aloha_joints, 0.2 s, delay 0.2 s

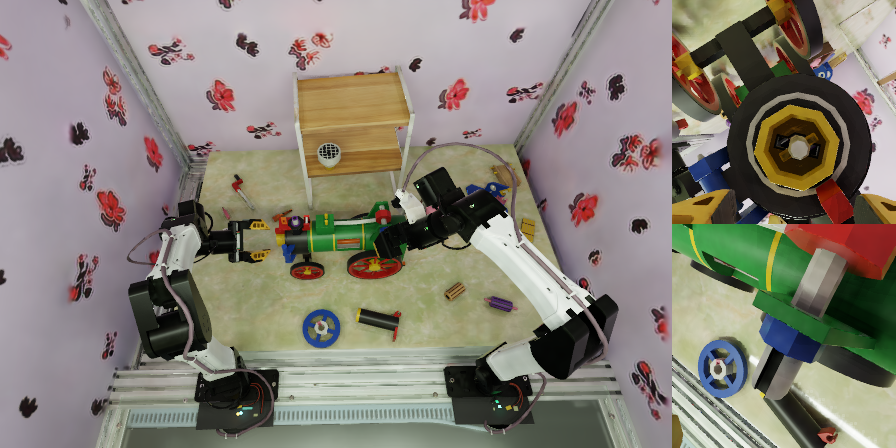R joints 30 85 85 -65 -22 9, 264 -83 231, 16 52 -84, 47 -79 -40, 93. L joints 14 92 63 -56 66 -58, 318 234 170, 28 -87 -42, 84 0 55, 52. Camera -129 44 961, 53 1 -85, -1 -100 -2
[0.242, 1.612, 1.106, -0.975, 1.146, -1.010, 0.56, 0.525, 1.476, 1.481, -1.127, -0.375, 0.159, 1.00]

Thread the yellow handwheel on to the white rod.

[0.247, 1.636, 1.130, -0.999, 1.137, -1.018, 0.56, 0.525, 1.476, 1.481, -1.127, -0.375, 0.159, 1.00]
